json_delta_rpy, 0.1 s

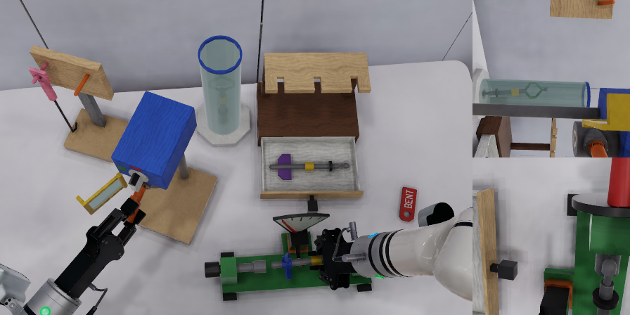R 292 -113 93, 19 35 -92, -98 -3 -21, 15. L 362 164 203, 74 -67 3, 4 9 99, 32. Camera 133 33 914, 39 -4 -92, -9 -100 0

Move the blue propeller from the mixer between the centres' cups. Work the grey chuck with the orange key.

{"right": {"grip": 0.01}, "left": {"grip": 0.40}}
